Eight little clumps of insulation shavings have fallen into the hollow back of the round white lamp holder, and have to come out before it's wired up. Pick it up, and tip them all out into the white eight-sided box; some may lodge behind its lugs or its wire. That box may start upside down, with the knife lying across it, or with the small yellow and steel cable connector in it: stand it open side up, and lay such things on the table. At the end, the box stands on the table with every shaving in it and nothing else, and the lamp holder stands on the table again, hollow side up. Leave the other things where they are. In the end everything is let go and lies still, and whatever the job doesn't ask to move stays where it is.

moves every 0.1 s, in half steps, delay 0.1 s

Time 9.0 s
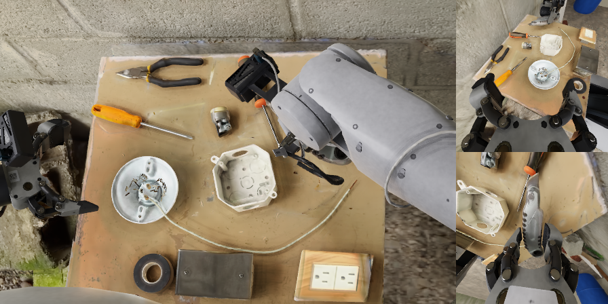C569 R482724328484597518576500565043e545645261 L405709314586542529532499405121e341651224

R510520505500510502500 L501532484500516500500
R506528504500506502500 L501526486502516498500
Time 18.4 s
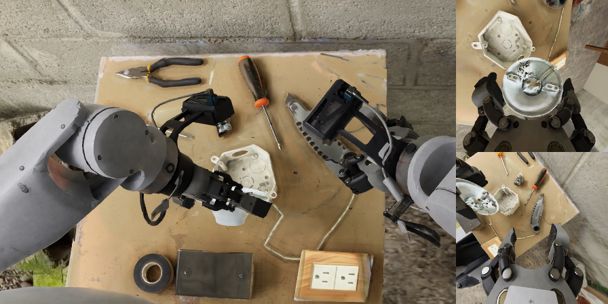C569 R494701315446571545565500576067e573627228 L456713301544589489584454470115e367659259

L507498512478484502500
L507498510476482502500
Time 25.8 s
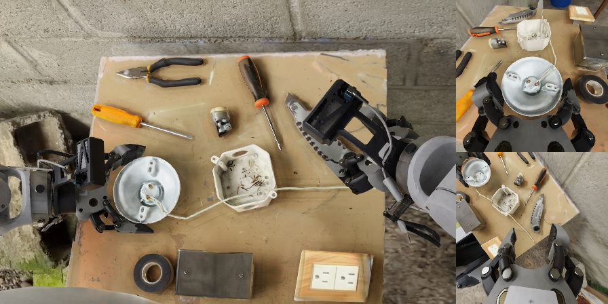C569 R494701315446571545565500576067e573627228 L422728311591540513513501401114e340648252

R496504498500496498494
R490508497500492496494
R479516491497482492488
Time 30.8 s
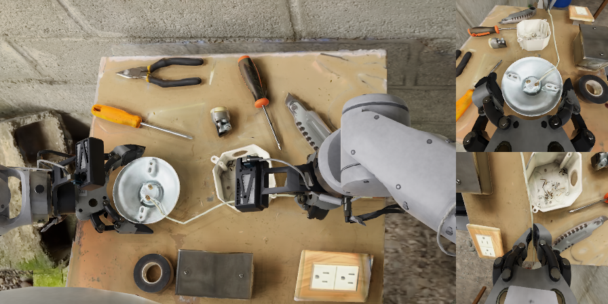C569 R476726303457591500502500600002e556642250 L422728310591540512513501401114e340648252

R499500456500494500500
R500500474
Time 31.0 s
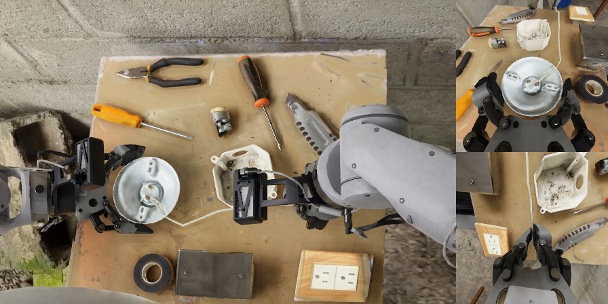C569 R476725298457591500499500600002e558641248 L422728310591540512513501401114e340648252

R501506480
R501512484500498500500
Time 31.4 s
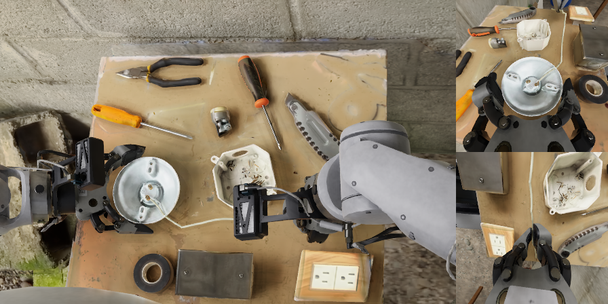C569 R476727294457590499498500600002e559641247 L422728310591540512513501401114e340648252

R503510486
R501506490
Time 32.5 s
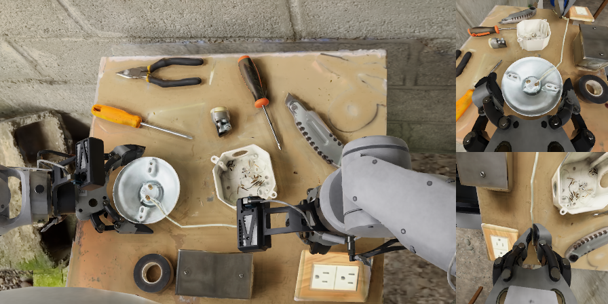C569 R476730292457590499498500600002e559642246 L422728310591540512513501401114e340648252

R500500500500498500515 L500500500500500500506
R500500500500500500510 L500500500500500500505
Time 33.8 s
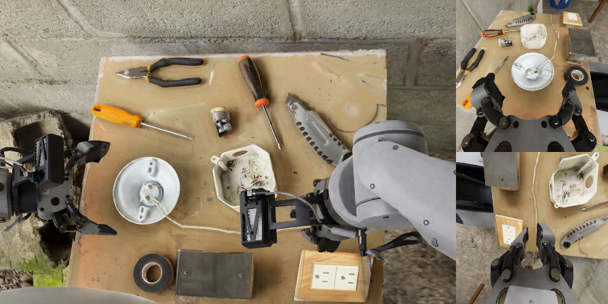C569 R482715291457590498497501600016e566634243 L408716309591540512513500401119e329636248

R561432508 L445426490
R549450506 L461444493
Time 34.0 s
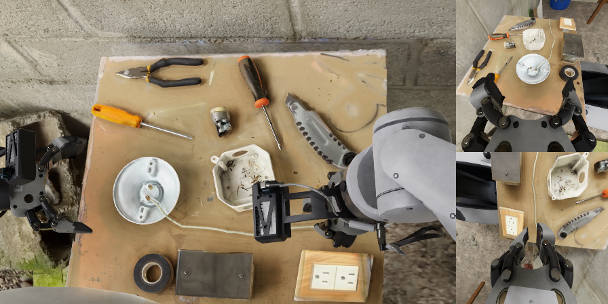C569 R485710291457590498497501600016e568631241 L404710309591540513513500401119e326632247

R535466507 L473462494
R516484503 L490482495
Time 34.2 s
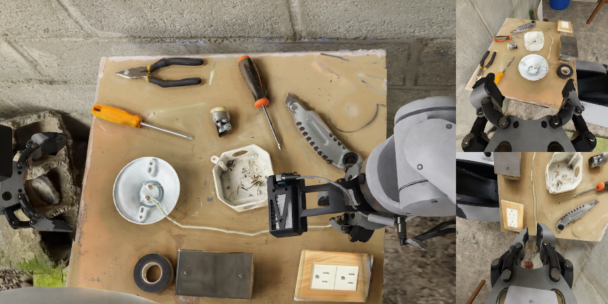C569 R490705292457590499497500600016e571627239 L400704308591540512513501401119e322626245

R508494503 L496494498
hold
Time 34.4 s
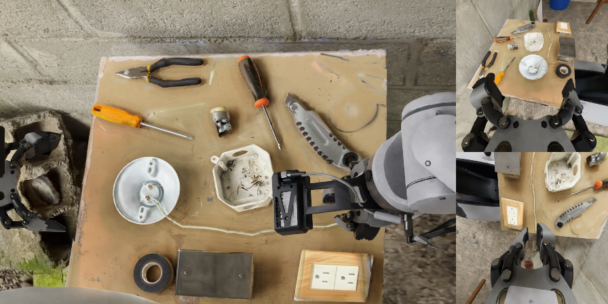C569 R491704292457590499497500600016e571626238 L399703308591540512513501401119e322625245

hold
hold
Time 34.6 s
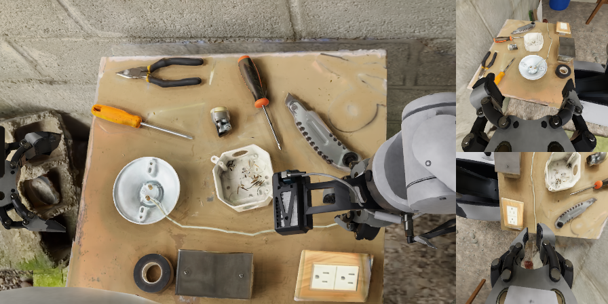C569 R491704292457590499497500600016e571626238 L399703308591540512513501401119e322625245

hold
hold
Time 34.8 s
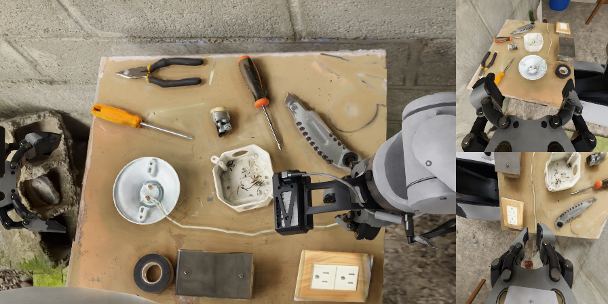C569 R491704292457590499497500600016e571626238 L399703308591540512513501401119e322625245

hold
hold
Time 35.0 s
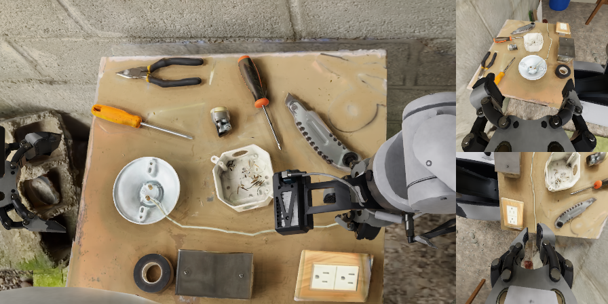C569 R491704292457590499497500600016e571626238 L399703308591540512513501401119e322625245

hold
hold
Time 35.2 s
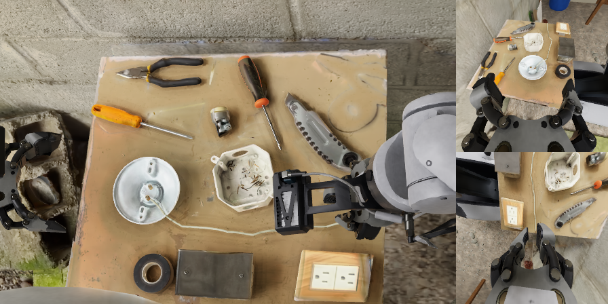C569 R491704292457590499497500600016e571626238 L399703308591540512513501401119e322625245

hold
hold
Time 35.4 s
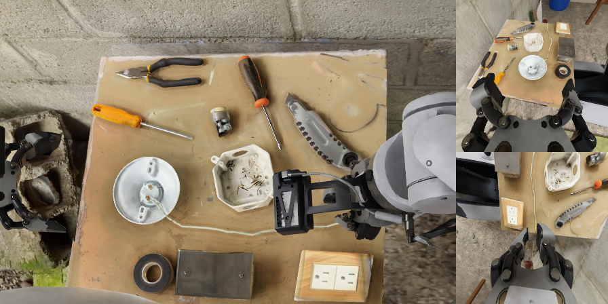C569 R491704292457590499497500600016e571626238 L399703308591540512513501401119e322625245

hold
hold
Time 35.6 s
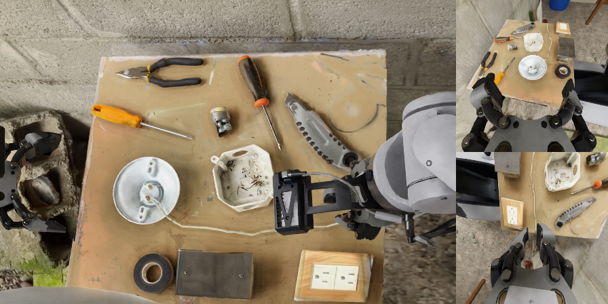C569 R491704292457590499497500600016e571626238 L399703308591540512513501401119e322625245

done
